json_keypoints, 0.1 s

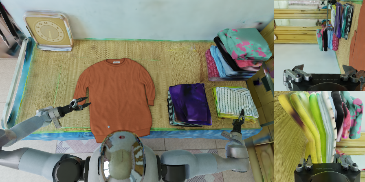R 360 -855 107, 88 -46 -7, 6 -4 100, 48. L 406 213 246, 40 -92 3, 1 -3 -100, 102. Camera 0 -9 1318, 40 -7 -91, -3 -100 6
{"right": {"points": [254.1, -799.8, 115.6, 358.2, -854.0, 73.4, 362.1, -856.8, 140.9]}, "left": {"points": [358.5, 323.6, 242.0, 406.4, 211.5, 184.9, 405.5, 215.5, 307.0]}}

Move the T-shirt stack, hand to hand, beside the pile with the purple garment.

{"right": {"points": [252.5, -808.8, 101.2, 357.6, -864.5, 81.5, 359.0, -865.1, 104.4]}, "left": {"points": [358.6, 323.7, 241.9, 406.4, 211.4, 184.2, 405.5, 215.5, 307.5]}}
